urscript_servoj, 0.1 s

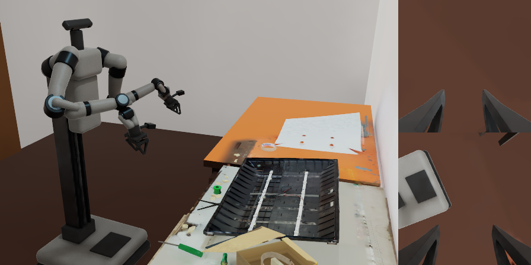R joints -25 45 -51 -127 1 74 -39, 416 -83 109, 9 22 -97, 93 -37 1, 56. L joints 21 15 66 -113 19 73 -10, 249 621 82, 34 47 -82, 81 -59 -1, 39. Torso joints 680. Base. Camera 1402 -1556 839, -39 85 -34, 91 42 0
servoj([-0.4309, 0.7864, -0.8945, -2.2222, 0.0116, 1.2992, -0.6821]) # right
rq_move(97) # right
servoj([0.3673, 0.2643, 1.1574, -1.9682, 0.3239, 1.2679, -0.1699]) # left
rq_move(143) # left
set_torso([0.680])
set_base([0.000, 0.000, 0.0000])

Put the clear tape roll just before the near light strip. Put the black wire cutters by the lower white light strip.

rq_move(144) # left
set_base([0.010, 0.000, -0.0064])
